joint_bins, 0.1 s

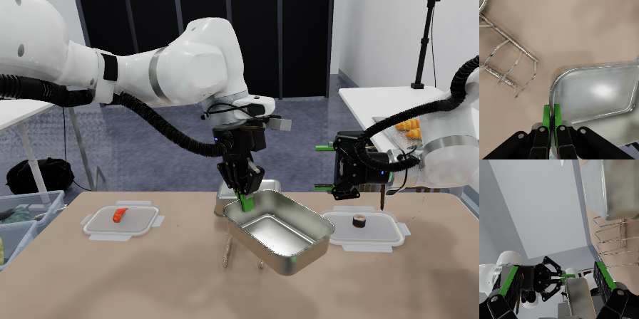R joints -20 22 18 -116 85 95 -34, 587 -188 193, 6 100 0, -20 1 -98, 90. L joints -35 11 -5 -99 -11 110 15, 436 -28 191, -15 -13 -98, -76 -62 20, 6. Camera -138 -65 557, 90 7 -42, 5 -100 -5

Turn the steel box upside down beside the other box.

128 125 129 123 129 128 122 255 129 125 130 124 127 131 117 0
